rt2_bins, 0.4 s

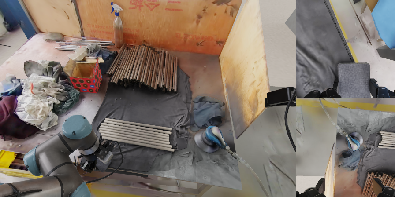R 375 -356 424, 48 2 -88, -4 100 0, 88. L 327 194 8, 2 -1 -100, -91 41 -2, 58. Camera 78 -43 754, 65 7 -76, 10 -99 0

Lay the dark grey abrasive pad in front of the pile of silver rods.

0 128 128 128 128 128 128 0 127 129 135 128 128 128 121
